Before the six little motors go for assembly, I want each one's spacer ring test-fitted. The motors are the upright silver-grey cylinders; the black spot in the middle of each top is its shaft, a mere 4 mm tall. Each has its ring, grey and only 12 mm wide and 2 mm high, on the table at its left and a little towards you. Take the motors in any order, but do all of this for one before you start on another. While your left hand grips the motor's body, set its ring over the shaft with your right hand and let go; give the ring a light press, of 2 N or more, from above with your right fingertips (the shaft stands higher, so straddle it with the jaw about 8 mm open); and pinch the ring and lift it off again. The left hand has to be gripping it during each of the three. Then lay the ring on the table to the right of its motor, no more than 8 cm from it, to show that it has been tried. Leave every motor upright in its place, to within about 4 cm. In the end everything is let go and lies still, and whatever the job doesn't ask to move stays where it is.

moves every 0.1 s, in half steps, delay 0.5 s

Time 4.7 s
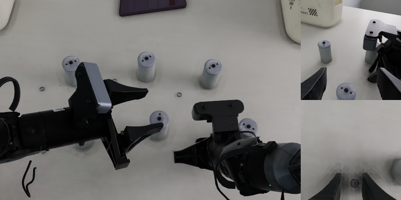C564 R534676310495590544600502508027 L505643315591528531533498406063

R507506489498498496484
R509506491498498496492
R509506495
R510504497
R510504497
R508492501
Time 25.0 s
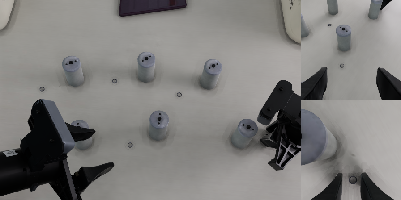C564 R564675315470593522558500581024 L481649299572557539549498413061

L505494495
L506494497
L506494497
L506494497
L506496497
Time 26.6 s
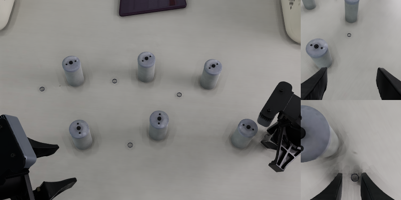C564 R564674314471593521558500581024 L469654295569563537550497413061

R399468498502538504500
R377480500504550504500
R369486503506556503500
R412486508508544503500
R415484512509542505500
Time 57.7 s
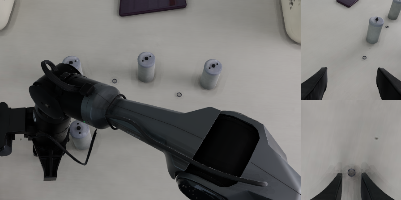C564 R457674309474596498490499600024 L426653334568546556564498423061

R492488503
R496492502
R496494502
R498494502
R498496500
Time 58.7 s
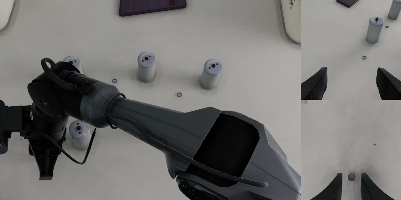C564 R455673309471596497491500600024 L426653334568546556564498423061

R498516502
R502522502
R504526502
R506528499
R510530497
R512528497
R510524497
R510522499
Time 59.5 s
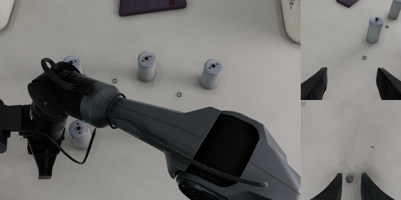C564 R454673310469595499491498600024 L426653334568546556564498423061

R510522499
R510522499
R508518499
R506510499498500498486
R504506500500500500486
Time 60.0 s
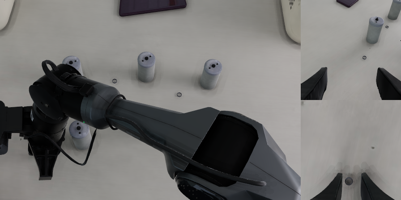C564 R454674310469595499490498600024 L426653334568546556564498423061

R504506502500500498493
R504506502
R504504502
R504504502
R502492500
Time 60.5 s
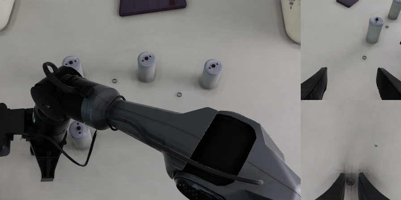C564 R454676309470595498490500600015 L426653334568546556564498423061

R500480498
R500468498
R498454498
R498450498
R496448498
R494452501
R494458501
R492464501
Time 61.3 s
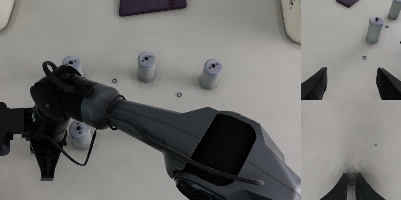C564 R455675309471596497491500600012 L426653334568546556564498423061

R492468501
R494468501
R494470501
R494474501
R494482501
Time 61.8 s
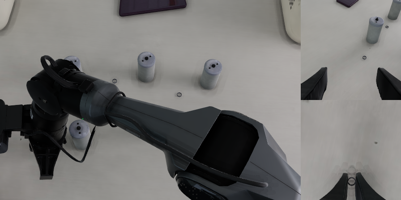C564 R455672309472596496491501600012 L426653334568546556564498423061

R498492498
hold
hold
hold
hold
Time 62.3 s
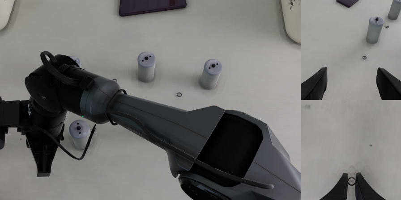C564 R454669310470595498491500600012 L426653334568546556564498423061

R504492500
R506480499
R525452503500500502500 L509502495500504500500
R543432505498500504500 L521502488500506500500
R577428517499500506500 L549506472500512500500
R600436525499500508500 L573510457500518500500
R602460524497500506500 L602516440500526500500
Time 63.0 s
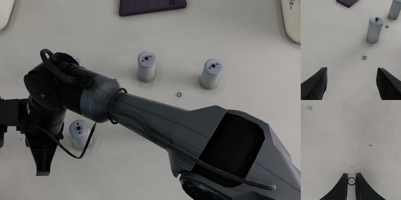C564 R454667309470595498491500600012 L426653334568546556564498423061

R589480524499500508500 L617518430500530500500
R560494517499500508500 L622518427500532500500
R540500511501500508500 L619516430502530502500
R517502506 L600514442502526502500
R505502505 L583514450502522502500
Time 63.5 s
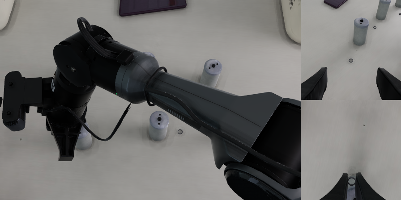C564 R468654312468595497491499600012 L435654329573546551558498419061

R496502504 L557510467500514502500
R496502504 L538508477500508500500
R496502504 L519506488
R496502504 L507504493
R498502504 L502504496
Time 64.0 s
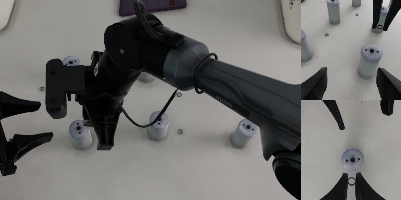C564 R479651314466594497490500600012 L460656315582546534539498408061

L500504496
L500504496
L500504496
L500504498
hold
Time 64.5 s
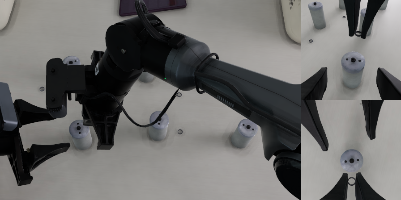C564 R479651314464593497490499600012 L466657312584546530535499406061

hold
hold
hold
hold
hold
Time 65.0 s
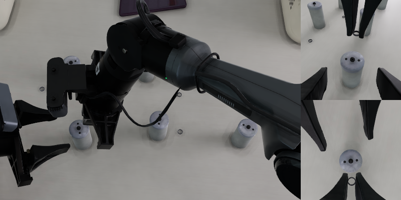C564 R479652315464593497491499600012 L466657311584546530535499406061

L511510505
L519522508
R486508498 L538542516
R471514495 L551556524
R465524496 L547548527
R465530496 L535534526506498501500
R476526499 L520512520506500499500
R486518500 L512498515506500497500
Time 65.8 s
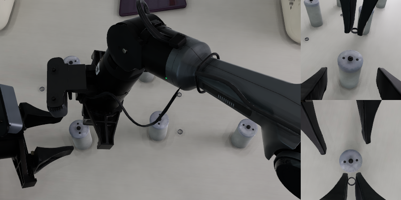C564 R479652315464593497491499600012 L468660311584546529534497406061

R490510501 L505492509506500497500
R492508501 L501490506506500497500
R494508499 L501492506504500496464
R494508497 L501494506504500496464
R494508497 L503496506502500496478
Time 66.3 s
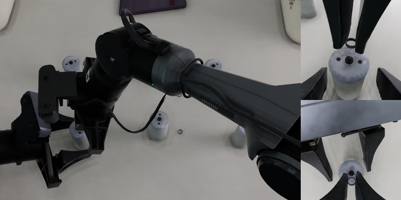C564 R475656314464593497491500600012 L475670314583548529534497406061

R494508497 L502496504502500498492
R496506496 L502496504502500498492
R496504496 L502496504502502498492
R496500498 L502496504
L502496504
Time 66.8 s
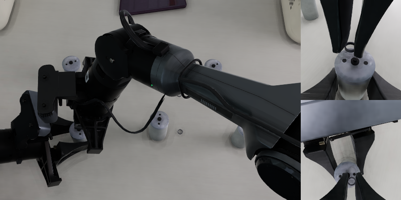C564 R474656315464593498491499600012 L474670314583547530535498406035

L502496504
L502496504
L502496502
hold
hold
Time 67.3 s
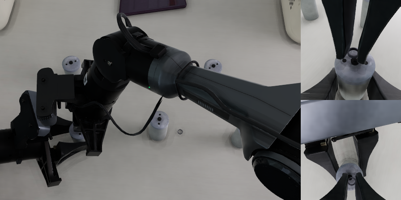C564 R474657314464593497491499600012 L474670314583547530535498406035

hold
R500504498
R500506496
R500508496
R502510496
R504510496
R505510493
R505508493
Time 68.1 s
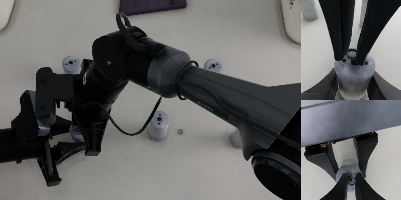C564 R473657314464593497491499600012 L475670314583547529534498406035

R505508493
R504508496
R504506496
R502504498
hold
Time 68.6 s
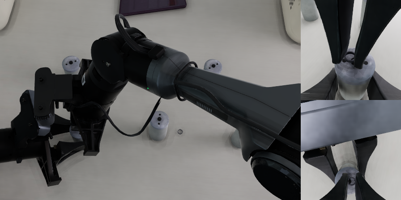C564 R473657314463593498491498600012 L475670315583547529534498406035

hold
hold
R500498498
hold
hold
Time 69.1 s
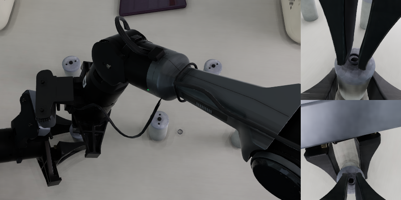C564 R473658314464593498491499600012 L475670314583547529534498406035

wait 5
R500498500500500500508
R500498500500500500508
R500498500500500500505
hold
hold
hold
R502492502
R502486504
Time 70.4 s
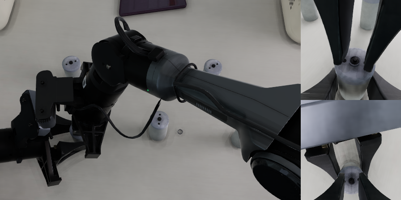C564 R473658314464593497491499600019 L475670314583547529534498406035

R502484502
R502482502
R500488502
R500494502
R500500502500498500489
R500504504500498500489
R502510502500498500495
R504516502
R504520502
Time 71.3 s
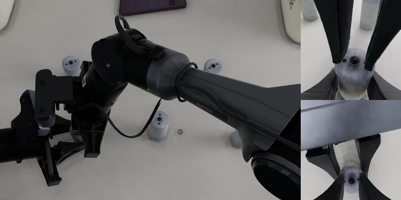C564 R473658313464593497491499600019 L475669314583547529534498406035

R507522505
R505518505
R505516505
R507514505
R507514505
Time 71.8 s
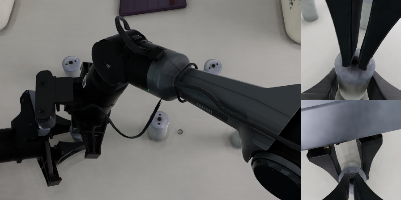C564 R473658313464593497490500600008 L475669314583547529534498406035

R507514505
R507514505
R507512505
R505512505
R504512504
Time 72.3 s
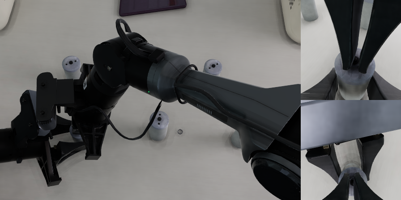C564 R473659313463593497490499600008 L475670314583547529534498406035

R504510504
R504510504
R504510504
R504508504
R504508504
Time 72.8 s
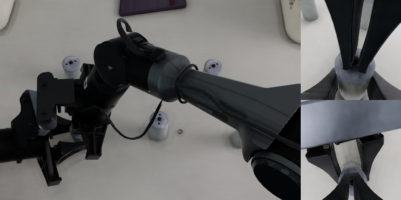C564 R473659313462593497490499599008 L475670314583547529534498406035

R504508504
R504508502
R504508502
R504508504
R504508504
R504508502
R504508502
R500494500
R496480498
R496476498
R498472496
R498474496
R496476496
R496478496
R496476496
R496476496
R496476496
R496476496
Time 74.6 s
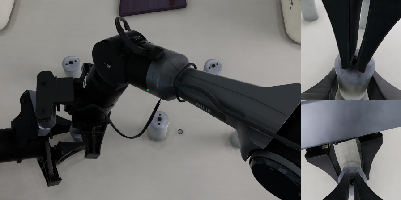C564 R473659313464593496491501600008 L475670315583547529534499406035

R496478496
R494482497
R494484497
R494484497
R494486497
R494490499
R496494498
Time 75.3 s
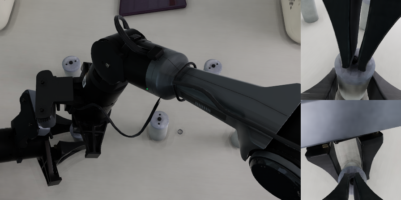C564 R474658313465594496491501600008 L475669315584546530534499406035

hold
hold
hold
R502502500
R504502504
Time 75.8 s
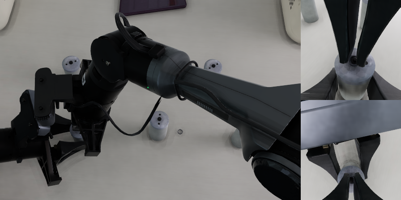C564 R473657314464593497490499600008 L475669315584546530534499406035

R504508504
R502514502
R502520502
R504526502
R506530503
R507530505
R507526505
R505522505
R505520505
R505520505
R505520505
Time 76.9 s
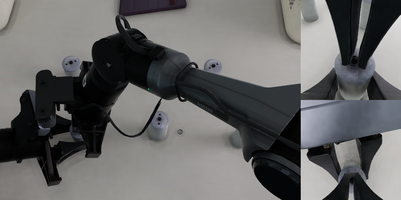C564 R473658313464593497490499599008 L475669315584546530534499406035

R505520505
R504516504
R504514504
R504514504
R504512504
R504512504
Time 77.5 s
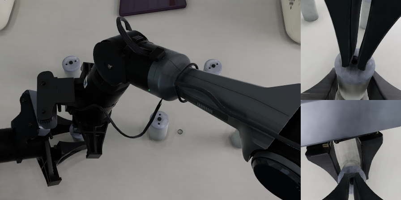C564 R474659313463593497490499599008 L475670315583547529534499406035

R504512504
R504510504
R504510504
R504510502
R504512504
R504512504
R504510504
R504510502
R504512502
R500492500
R496472496
R496472496
R496474496
R496478496
R496480496
R496480496
R496482496
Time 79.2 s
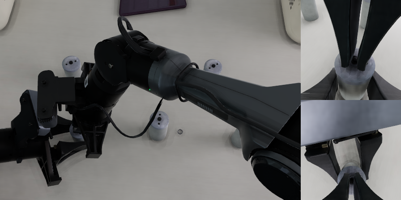C564 R473659314463593497491500600008 L475670315583547530534498406035

R496482496502498500516
R496482496502498500517
R495482495502498500509
R493480495
R493480495
R495482495
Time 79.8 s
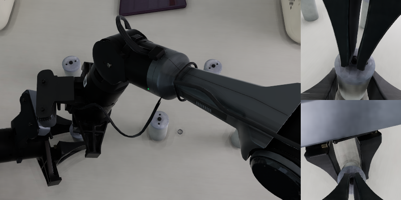C564 R474659314464593496491500600012 L475669314583547529534498406035

R497488494
R499490494
R500492498
R500494500
hold
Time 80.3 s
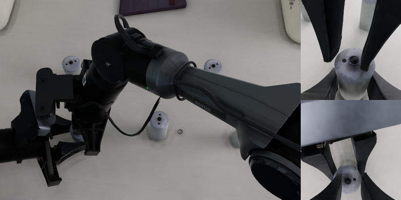C564 R473658315464593498491499600024 L475669314584547529534498406035

hold
hold
R500504500
R502508498
R502512498
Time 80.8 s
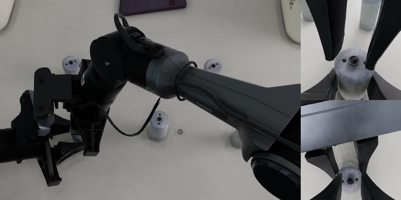C564 R473657314464593498491499600024 L475669314584547529534498406035

R502518496
R502520498
R500520500
R500518502
R500518502
R500516502
R500516500
R500514500
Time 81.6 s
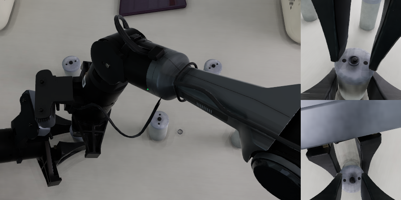C564 R474658313465594497491500600024 L475669314584547529534498406035

R500514500
R498512500
R498510500
R500508498498500500486
R500506500498500500486
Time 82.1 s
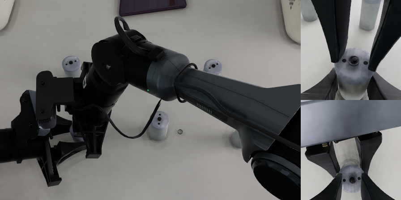C564 R474658313465594498490499600024 L475669314584547529534498406035

R500506500498500500493
R502506500
R502506502
R502506502
R500496500
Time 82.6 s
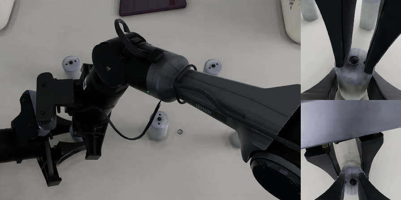C564 R473659313464593497490499600015 L475670314583547529534498406035

R500486498
R500476498
R500468498
R500462500
R498458500
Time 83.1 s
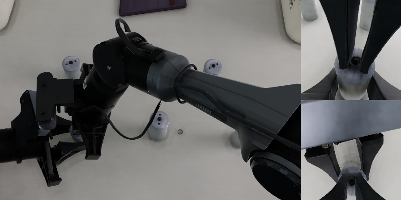C564 R473659313463593497490499600012 L475670314583547529534498406035

R506462501
R512464501
R527468503
R541474505
R543482505
R534484502
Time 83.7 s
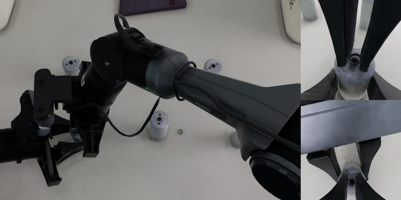C564 R473657313464593496491501600012 L475669314583547529534498406035

R518480500
R506476501
R500474504504500504500
R498476504504502504500
R498476504504502504500
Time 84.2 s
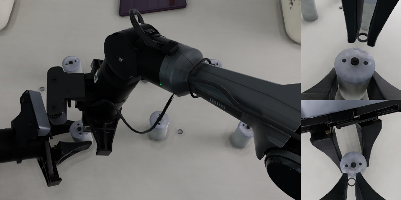C564 R479657313465594495491502600012 L475669314583547529534498406035

R498476504504502504500
R498480504
R500488502
R500494502
hold
